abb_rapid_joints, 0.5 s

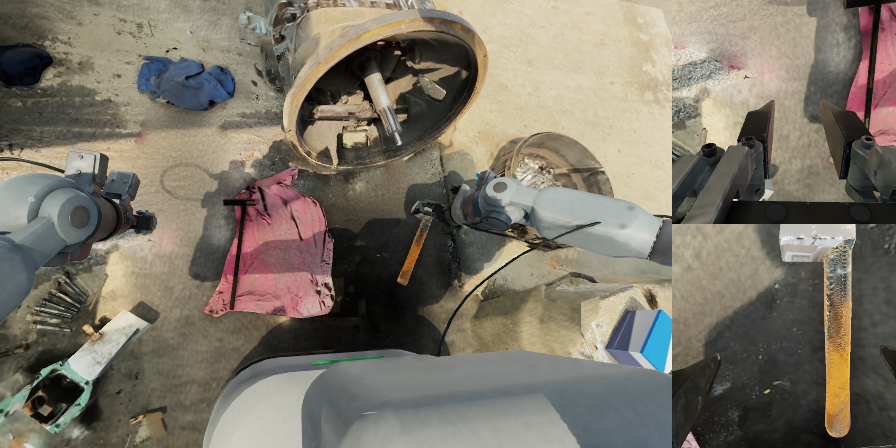R joints -1 35 -83 91 148 -7 37, 366 -283 114, 7 9 -99, -50 -86 -11, 101. L joints -10 1 77 -112 -101 43 -17, 332 399 275, 20 -10 -97, -13 -99 8, 30. Camera 150 196 1028, 22 -23 -95, -6 -97 22
T_ROB_R: MoveAbsJ [-0.7,34.6,-82.8,90.7,147.8,-7.2,37.1], vmax, fine, tool0;
T_ROB_R: g_MoveTo 101.4;
T_ROB_L: MoveAbsJ [-10.3,1.3,76.5,-111.7,-100.8,42.6,-16.9], vmax, fine, tool0;
T_ROB_L: g_MoveTo 30.5;

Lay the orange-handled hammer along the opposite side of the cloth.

T_ROB_R: MoveAbsJ [6.1,40.5,-98.7,88.9,151.5,1.0,35.1], vmax, fine, tool0;
T_ROB_L: g_MoveTo 30.6;
